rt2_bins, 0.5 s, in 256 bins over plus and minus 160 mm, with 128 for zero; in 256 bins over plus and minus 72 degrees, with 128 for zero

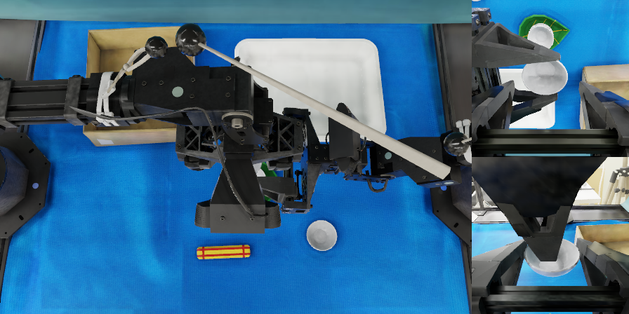R 3 -2 205, 2 100 -1, 100 -2 -1, 53. L -2 -1 236, 1 -2 -100, 0 100 -2, 69. Camera -167 5 798, 28 0 -96, 2 -100 0

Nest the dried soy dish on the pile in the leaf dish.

0 128 128 128 128 128 128 212 128 128 124 128 128 128 0
